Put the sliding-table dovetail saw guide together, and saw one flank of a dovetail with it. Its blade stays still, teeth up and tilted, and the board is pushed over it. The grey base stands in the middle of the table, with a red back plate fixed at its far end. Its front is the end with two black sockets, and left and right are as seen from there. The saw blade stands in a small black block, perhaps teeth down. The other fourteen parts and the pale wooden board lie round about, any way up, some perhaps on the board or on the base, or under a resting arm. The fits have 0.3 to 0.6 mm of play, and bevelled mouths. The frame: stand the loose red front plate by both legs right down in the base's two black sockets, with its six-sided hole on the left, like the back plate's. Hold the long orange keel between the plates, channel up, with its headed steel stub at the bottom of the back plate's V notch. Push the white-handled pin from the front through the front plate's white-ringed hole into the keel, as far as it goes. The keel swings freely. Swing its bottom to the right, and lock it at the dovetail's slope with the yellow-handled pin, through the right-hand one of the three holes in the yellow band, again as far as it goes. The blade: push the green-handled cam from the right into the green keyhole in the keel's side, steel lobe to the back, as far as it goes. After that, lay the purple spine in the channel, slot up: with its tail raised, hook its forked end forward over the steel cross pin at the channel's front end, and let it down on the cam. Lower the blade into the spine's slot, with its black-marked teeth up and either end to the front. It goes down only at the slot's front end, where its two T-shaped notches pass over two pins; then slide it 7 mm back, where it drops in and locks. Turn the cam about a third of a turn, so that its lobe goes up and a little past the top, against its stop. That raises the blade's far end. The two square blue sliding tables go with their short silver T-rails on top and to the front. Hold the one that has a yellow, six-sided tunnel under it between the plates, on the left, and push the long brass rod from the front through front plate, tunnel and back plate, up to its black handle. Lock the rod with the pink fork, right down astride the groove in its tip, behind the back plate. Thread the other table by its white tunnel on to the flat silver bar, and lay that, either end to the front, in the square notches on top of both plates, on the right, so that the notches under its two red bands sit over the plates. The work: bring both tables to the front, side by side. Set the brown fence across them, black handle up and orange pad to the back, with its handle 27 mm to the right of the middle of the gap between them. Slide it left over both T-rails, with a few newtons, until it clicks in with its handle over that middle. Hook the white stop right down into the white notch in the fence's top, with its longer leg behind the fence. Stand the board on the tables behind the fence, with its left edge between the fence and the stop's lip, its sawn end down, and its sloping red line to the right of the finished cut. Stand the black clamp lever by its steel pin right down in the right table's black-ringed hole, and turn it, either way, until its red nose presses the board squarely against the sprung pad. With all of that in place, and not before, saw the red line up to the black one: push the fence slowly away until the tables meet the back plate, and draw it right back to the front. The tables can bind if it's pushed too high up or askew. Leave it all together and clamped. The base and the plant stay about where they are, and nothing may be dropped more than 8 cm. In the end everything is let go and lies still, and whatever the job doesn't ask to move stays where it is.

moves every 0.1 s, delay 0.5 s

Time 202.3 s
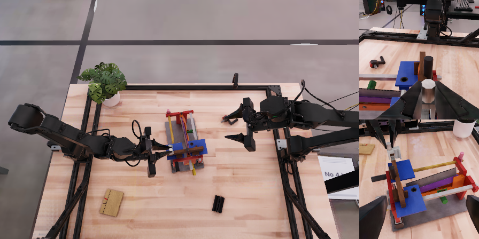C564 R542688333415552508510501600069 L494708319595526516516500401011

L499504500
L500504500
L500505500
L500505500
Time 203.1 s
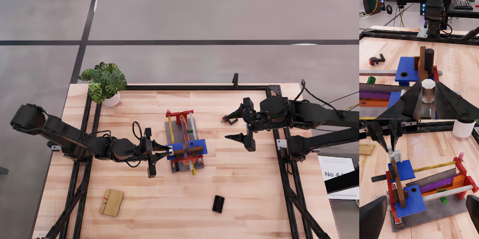C564 R542688333415552508510501600069 L494711319595526516516500401011

L500505500
L500505500
L499503500
L499504500
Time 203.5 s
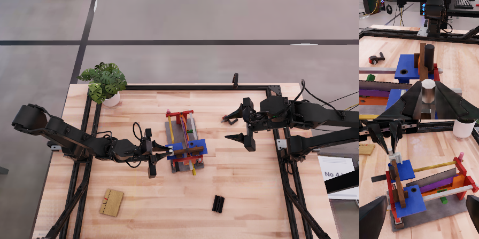C564 R542688333415552508510501600069 L494713319595526516516500401011

L500505500
L500505500
L500505499
L500503500
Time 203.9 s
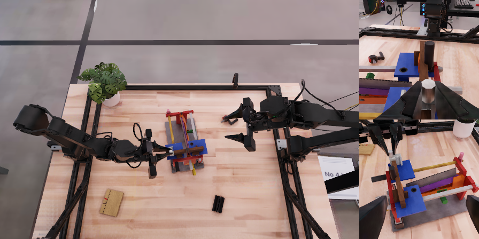C564 R542688333415552508510501600069 L494714319595525516516500401011

hold
L499502500
L499502501
L499502500
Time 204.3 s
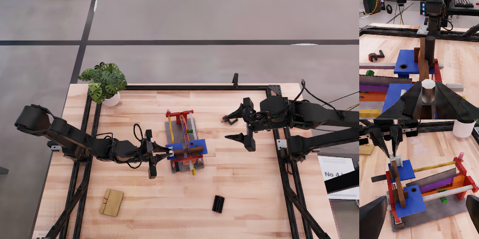C564 R542688333415552508510501600069 L494715319595526516516500401011

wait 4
L499501500500500499514
L499501501500500499512
L499501500500500500510
hold
L497497499
L494497499
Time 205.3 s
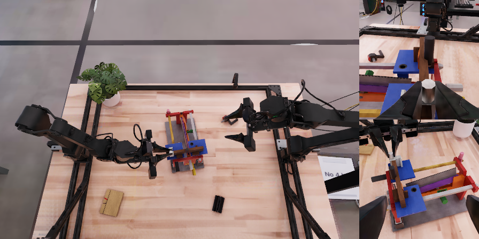C564 R542688333415552508510501600069 L494715319596525516516500401012

L486496498
L481494497
L485489488506506505540
L491486480513512511540
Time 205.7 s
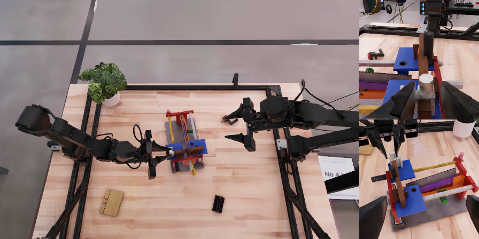C564 R542688333415552508510501600069 L493716319595526516516500401022

L489496472521521518540
L485508466525526522527
L477524465525531524515
L473532466524532523505
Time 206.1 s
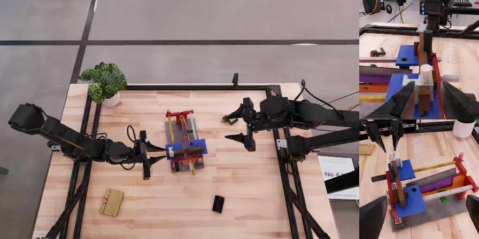C564 R542688333415552508510501600069 L488714317595526515515501401028

L466538470522534522500
L461538471521536522500
L455537475518537522500
L451534477516538521500
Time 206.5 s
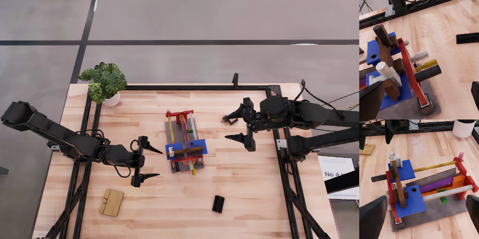C564 R542688333415552508510501600069 L482716306586550498481529406077

L445529482513539521500
L442525485511540521500
L445518490507536520500
L450512493505532518500
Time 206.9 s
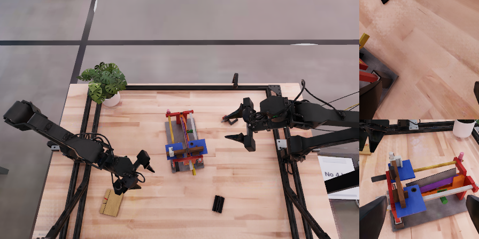C564 R542688333415552508510501600069 L467731294559578481430538439080

L466506495502522512500
L478503497501514507500
L491501499500506503500
hold
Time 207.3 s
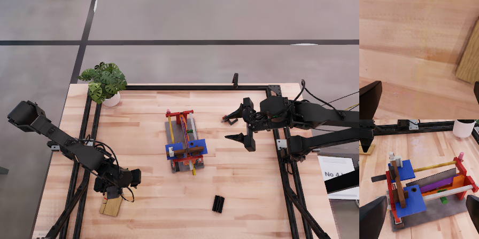C564 R542688333415552508510501600069 L445742288519595474402517492080

L502500499
L502500498
L501500499
L501499499
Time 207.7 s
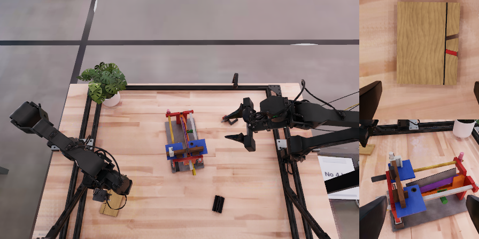C564 R542688333415552508510501600069 L432744287496597476402500520080

hold
hold
hold
hold
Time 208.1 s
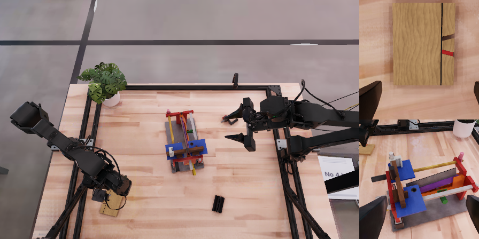C564 R542688333415552508510501600069 L431744287495597476402500521080

L500507498
L500513495
L499520494499499501500
L500522493
L500520494
L500516495
L499511497
L499507498
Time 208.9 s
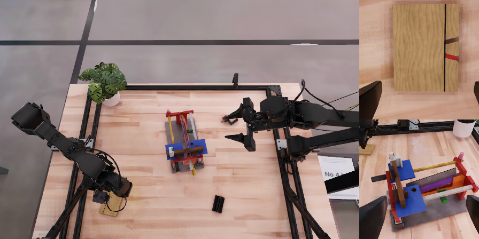C564 R542688333415552508510501600069 L432747285495597475402501521080

L499503500
hold
hold
hold
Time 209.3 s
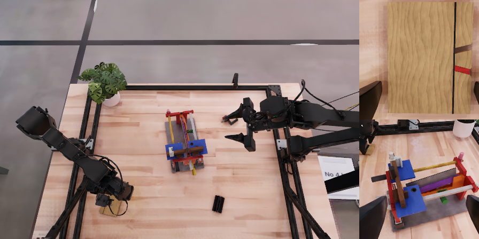C564 R542688333415552508510501600069 L432755283495597474402500520080

R497498492501493501460 L500500500501500500460
R494499485502487502460 L500500500500500500460
R491498468503474507468 L500500500500500500460
R490495456505464512488 L500501500500500500460
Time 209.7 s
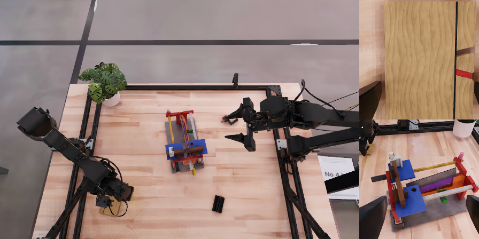C564 R542688333415552508510501600069 L431756282495596474402500520080

R495493449507458516500 L500496500500500500460
R499492450508458519500 L500493500
R499501452508459522500 L501484500
R497509455508461524500 L500478499
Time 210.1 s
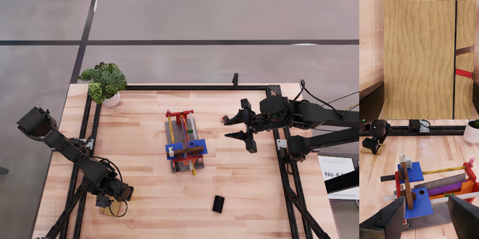C564 R541687329413550497497499600032 L431756283495597475402500520072

R491524464505471518500 L507477495497501498490
R486535471503481512500 L513480492496501497490
R488531482501491506500 L532480483491501492490
R494520488501494505500 L545479477487502489490
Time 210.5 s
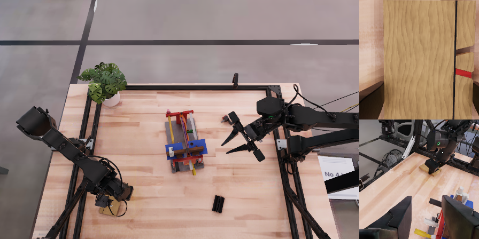C564 R539685310418532452446484582025 L431754283495597475402500520072

R497508496501497503500 L555478477485503487490
R500503498 L557476479485503485490
R500500500 L558475484487503484490
L558474487488503484490
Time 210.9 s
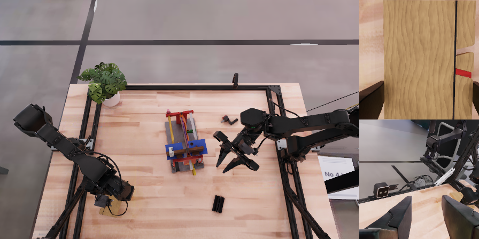C564 R535695296435518426426465557025 L435745280498596471402504520072

L558472492489504482490
L558471495489504481490
L558471500490503481490
L558470503491503480490
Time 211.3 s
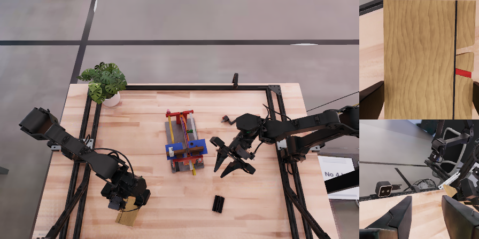C564 R534698294437517424425462554025 L457737271513587452406526520072

L557469509493503479490
L556468512494504478490
L554468517496503477490
L552468520497503476490
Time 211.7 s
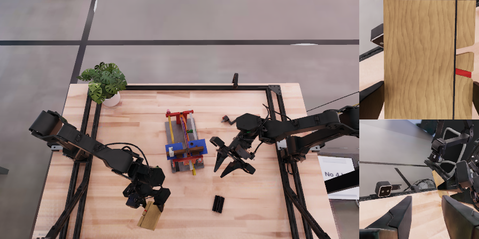C564 R534698294437517424425462554025 L480727268530573438416551519072

L545471521498503478490
L539474522499502480490
L525483517500501486490
L515489511500501491490
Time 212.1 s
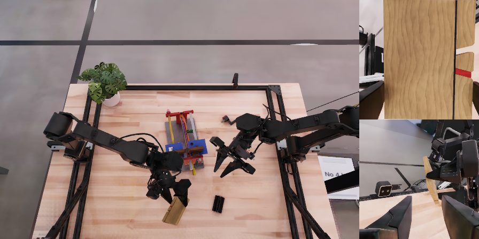C564 R534698294437517424425462554025 L504715272546555430435574516072

L507494504500501496490
L502498501
hold
hold
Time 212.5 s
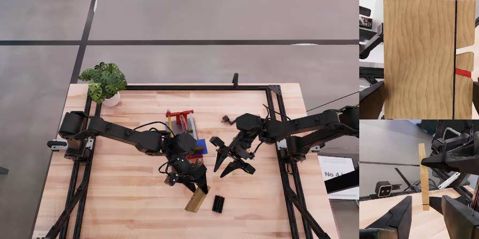C564 R534698294437517424425462554025 L521705281557538428459590515072

hold
hold
R496502495
R491502490
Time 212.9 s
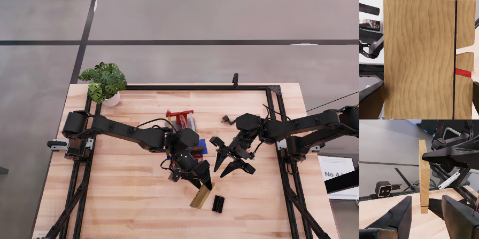C564 R534698294437517424425462554025 L524703282559535427464592516072

R486503484
R484504484499500501500
R486504485
R489502487
R493502491
R495501495
R498500498
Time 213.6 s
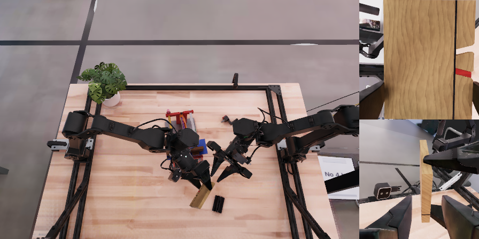C564 R530700289438517424424462553025 L524703282559535427464592516072

R499500500
R500500500500500500475
R500499500500500500475
R500499500500500500487
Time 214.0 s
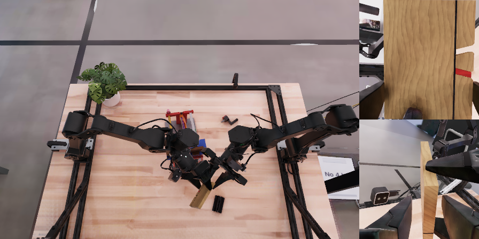C564 R526701285438516424425462553025 L524703282559535427464592516072

R499500500500500500491
R500500500500500500491
R500500500500500500491
hold
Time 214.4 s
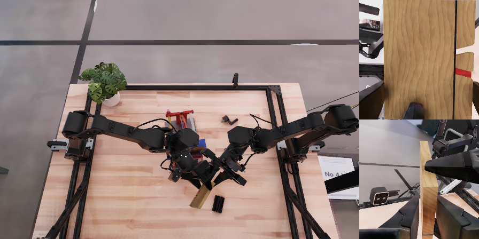C564 R526701285438516424425462553012 L524703282559535427464592516072

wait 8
L500500500500500500514
L500499501500500500509
L500501500500500500508
hold
L496498505
L491497510
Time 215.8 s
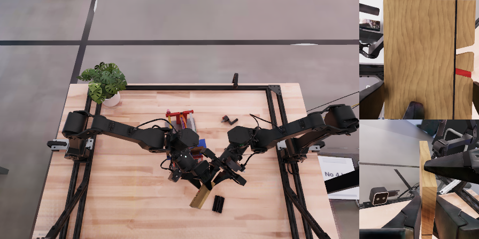C564 R526701285438516424425462553010 L524703282559535427464592516072

L489494514
L488494514
L490489513498496504500
L493484511496492507500
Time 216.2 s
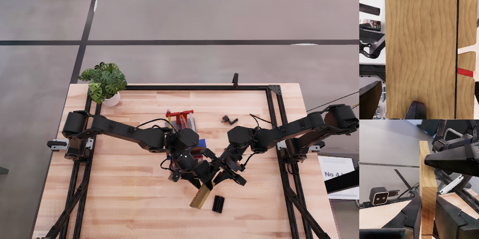C564 R526701285438516424425462553010 L524702283559535427465592515080

L487474518490483515500
L479466528485474522500
R499491502 L471472534480468525500
R498482503500502499491 L467482536479466524500
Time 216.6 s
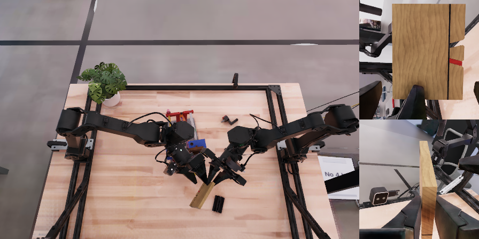C564 R526701285438516424425462553010 L520700288559535427464592515080

R488480524496514493491 L464491536477465521500
R478483544492526488491 L462494536476465520500
R475490562488534487491 L460499537475464517500
R478496566486536487491 L457501537475463515500
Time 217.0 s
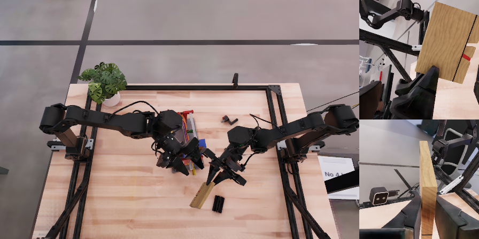C564 R526701285438516424425462553010 L514690294567538436447584495080

R485502567486535489491 L456506536475463512500
R490504566486534491491 L455509536474463510500
R495516547490524494491 L459510532476466507500
R498525528494515497491 L462509527479469504500
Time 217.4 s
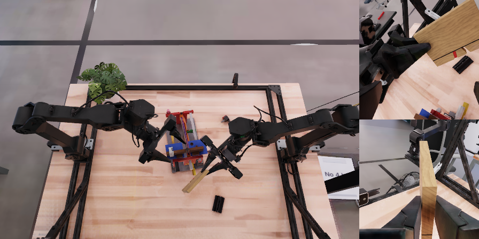C564 R520694297423520439436474573010 L498684311581546464442553437080

R500523509497506499491 L474508518486478502500
R500517500 L483506512491486501500
R500510498 L493503505496495500500
R501507498 L498501502
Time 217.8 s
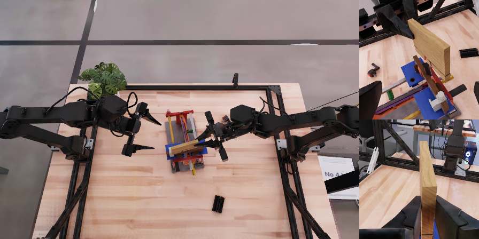C564 R514696323406525477475496597010 L481685325585551491479518404080

R501503499
hold
hold
hold
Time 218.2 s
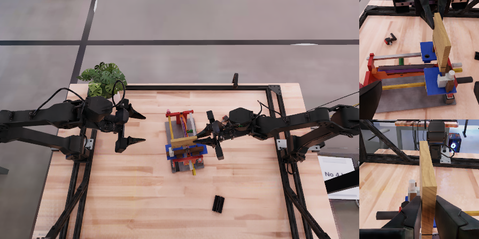C564 R514703327405526485484501599010 L471687331585553505505501400080

hold
hold
hold
hold
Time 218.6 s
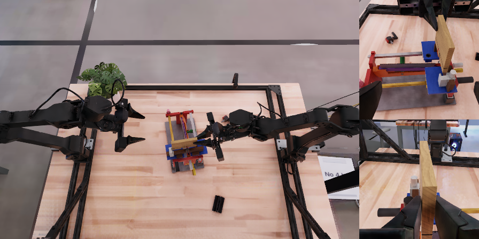C564 R514705326405526484484501599010 L471688332585553506507499400080

R499503499
R498505499
R499509500
R500510500
R500510500
R500509500
R500509500
R500509499
R500511500
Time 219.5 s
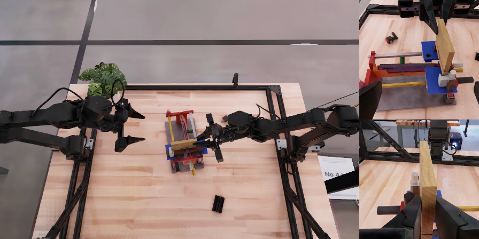C564 R514707326405526484484501599010 L471688332585553506507499400080

R500511500
R500510499
R500509499
R500505500
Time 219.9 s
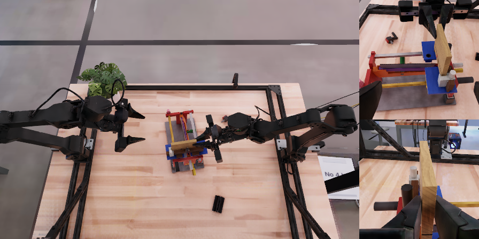C564 R514710326404525485485500599010 L471688332585553506507499400080

R500502500
hold
hold
hold
